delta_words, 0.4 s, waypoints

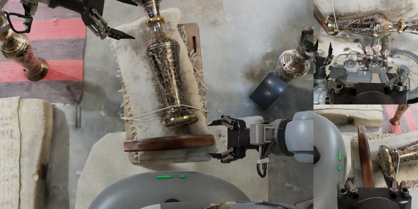R 138 903 164, -54 83 13, 3 -14 99, 70. L -53 724 409, 88 47 -10, 4 14 99, 92. Camera 1273, 0 96 28, 100 0 0

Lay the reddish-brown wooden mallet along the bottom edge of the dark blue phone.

R left 90 down 39 near 2 tipaway 2 ccw 5 tipright 3 close 1 L right 0 tipaway 0 open 1
